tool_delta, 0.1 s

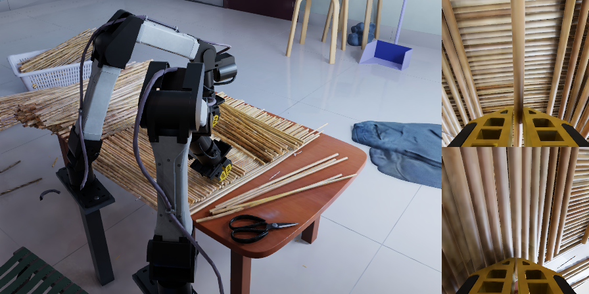R 3 643 883, 38 86 34, 62 -51 60, 0. L -45 614 1089, 4 100 4, 76 -5 65, 6. Camera 671, 0 53 85, 100 0 0

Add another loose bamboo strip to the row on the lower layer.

R503487505505501498500 L503497495503499495495
